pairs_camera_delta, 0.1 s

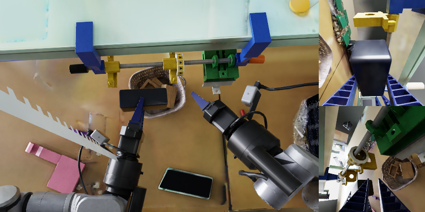R 99 -28 639, -50 -63 59, 55 29 78, 21. L -48 -9 661, 19 -96 23, 0 -23 -97, 53. Camera 924, 0 -24 -97

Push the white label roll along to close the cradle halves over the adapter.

R: position x=-2 y=-7 z=-7 rotation rx=+1.0 ry=-4.7 rz=+7.8 grip=-1 | L: rotation rx=+0.0 ry=-0.1 rz=+0.0 grip=-41
